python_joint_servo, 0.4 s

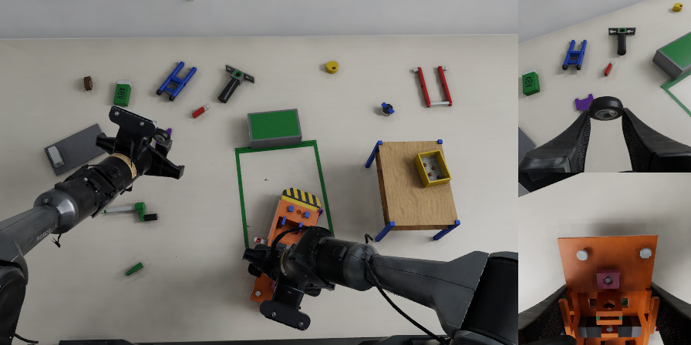R joints 58 100 -45 3 30 -106, 156 -40 34, 7 16 -98, 32 93 18, 80. L joints -12 101 -41 36 -13 -26, 399 187 109, 71 -27 -65, -40 -91 -7, 35. Camera 3 3 850, 41 -1 -91, -2 -100 0
right.servo_j([1.010, 1.751, -0.786, 0.054, 0.522, -1.848])
right.gripper.move(0.080)
left.servo_j([-0.204, 1.755, -0.710, 0.629, -0.224, -0.451])
left.gripper.move(0.035)

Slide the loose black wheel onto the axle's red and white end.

right.servo_j([1.013, 1.769, -0.784, 0.062, 0.512, -1.853])
right.gripper.move(0.039)
left.servo_j([-0.243, 1.792, -0.722, 0.835, -0.372, -0.345])
left.gripper.move(0.000)
